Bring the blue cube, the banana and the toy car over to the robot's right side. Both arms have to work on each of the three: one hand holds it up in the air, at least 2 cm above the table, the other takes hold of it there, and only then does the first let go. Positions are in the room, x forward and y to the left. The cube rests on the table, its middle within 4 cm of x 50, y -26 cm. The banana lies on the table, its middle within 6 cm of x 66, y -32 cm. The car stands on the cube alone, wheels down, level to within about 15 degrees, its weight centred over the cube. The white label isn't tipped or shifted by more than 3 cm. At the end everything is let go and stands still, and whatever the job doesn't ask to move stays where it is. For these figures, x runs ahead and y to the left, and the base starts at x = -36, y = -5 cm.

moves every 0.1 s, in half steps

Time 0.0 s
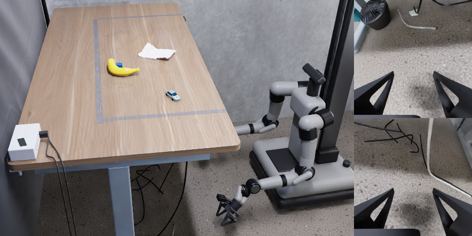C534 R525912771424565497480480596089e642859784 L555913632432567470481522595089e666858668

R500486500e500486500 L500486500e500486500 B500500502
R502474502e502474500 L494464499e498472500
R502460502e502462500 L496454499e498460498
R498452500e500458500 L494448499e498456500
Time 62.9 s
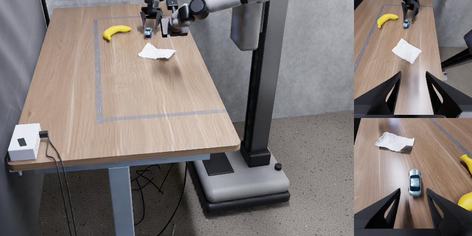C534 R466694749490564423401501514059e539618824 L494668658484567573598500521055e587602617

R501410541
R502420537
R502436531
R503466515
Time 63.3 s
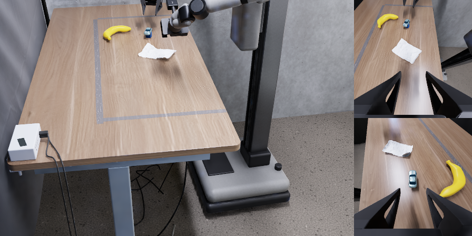C534 R465681755489564424401500514059e543605825 L494668658484567573598500521055e587602617

R503486503
R503494497
R503496497
R503494497
R503496497
R503496497
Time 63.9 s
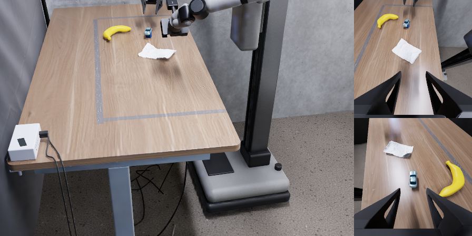C534 R466680756489564424401500514059e543604825 L494668658484567573598500521055e587602617

R500496498
R500496498
hold
hold
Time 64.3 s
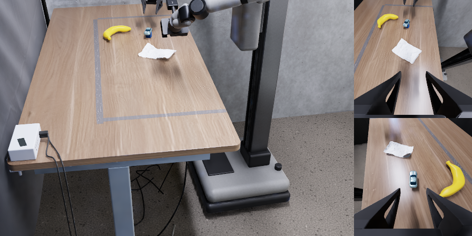C534 R466680756490564424401500514059e543604825 L494668658484567573598500521055e587602617

hold
hold
hold
hold
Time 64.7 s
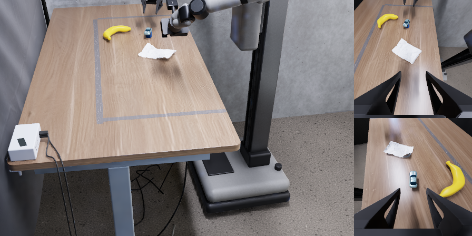C534 R466680755490564424401500514059e543604825 L494668658484567573598500521055e587602617

hold
hold
hold
hold
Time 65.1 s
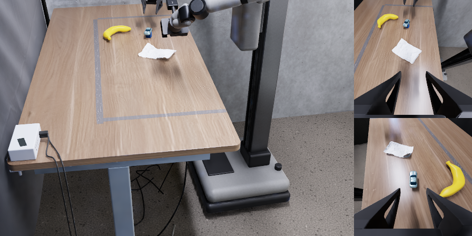C534 R466680755490564424401500514059e543604825 L494668658484567573598500521055e587602617

done
